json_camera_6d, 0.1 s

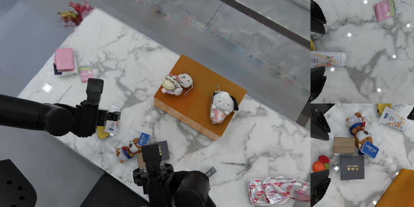R -10 228 977, -7 -7 100, 99 -16 6, 58. L -195 35 1064, 5 -6 100, 99 14 -5, 63. Camera 1122, 0 -28 -96
{"right": {"position": [-0.010, 0.228, 0.977], "rotation": [-0.150, -0.986, -0.076, 0.986, -0.155, 0.064], "gripper": 0.058}, "left": {"position": [-0.195, 0.035, 1.064], "rotation": [0.135, -0.989, -0.063, 0.989, 0.138, -0.046], "gripper": 0.063}}

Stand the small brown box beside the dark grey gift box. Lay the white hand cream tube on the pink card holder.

{"right": {"position": [-0.023, 0.226, 0.981], "rotation": [-0.153, -0.985, -0.077, 0.986, -0.157, 0.061], "gripper": 0.058}, "left": {"position": [-0.188, 0.047, 1.061], "rotation": [0.151, -0.987, -0.056, 0.987, 0.153, -0.048], "gripper": 0.062}}
